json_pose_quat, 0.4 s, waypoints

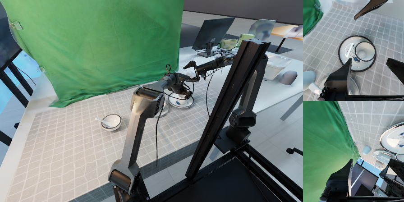R 446 -290 171, 54 68 -49, -80 24 -54, 98. L 327 -173 114, 24 -58 -78, -93 -37 -1, 98. Camera -189 281 602, 70 -32 -64, -42 -91 0
{"right": {"position": [0.446, -0.290, 0.171], "rotation": [0.501, -0.612, 0.609, 0.058], "gripper": 0.098}, "left": {"position": [0.327, -0.173, 0.114], "rotation": [0.184, 0.780, -0.531, 0.277], "gripper": 0.098}}

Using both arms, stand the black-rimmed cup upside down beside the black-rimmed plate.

{"right": {"gripper": 0.099}, "left": {"position": [0.345, -0.214, 0.061], "rotation": [0.187, 0.780, -0.527, 0.281]}}
